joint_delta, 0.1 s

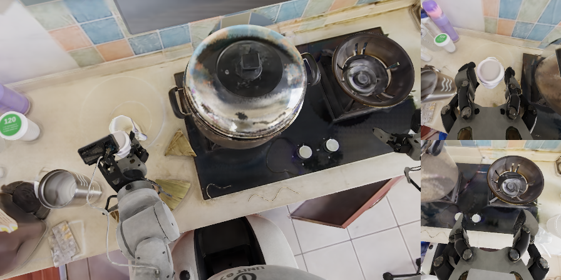R joints -118 -59 148 -129 -27 -19 64, 332 -476 209, 82 7 -57, 9 -100 0, 104. L joints -90 95 110 -133 116 23 -66, 443 205 225, 88 23 -42, 25 -97 0, 59. Camera 248 24 863, 23 -6 -97, -24 -97 0

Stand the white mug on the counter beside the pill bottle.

R500500500500500500500501 L442505463557467488510476
